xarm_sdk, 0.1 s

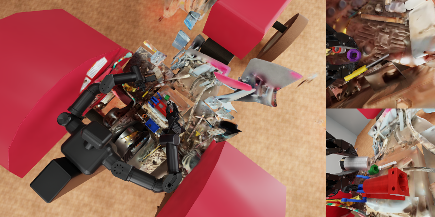R 534 -187 274, 50 56 -66, -86 33 -39, 39. L 529 135 28, 0 1 -100, -50 -86 0, 35. Camera 324 -289 1586, 12 10 -99, 66 -76 0
right.set_servo_cartesian([534.4, -187.1, 274.1, -149.7, 40.3, -89.9])
right.set_gripper_position(323)
left.set_servo_cartesian([529.4, 134.8, 27.9, -179.7, 0.2, -30.2])
left.set_gripper_position(286)

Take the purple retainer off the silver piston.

right.set_servo_cartesian([534.5, -187.0, 274.2, -149.8, 40.2, -89.9])
right.set_gripper_position(226)
left.set_servo_cartesian([529.5, 134.6, 28.0, -179.7, 0.2, -30.1])
left.set_gripper_position(192)
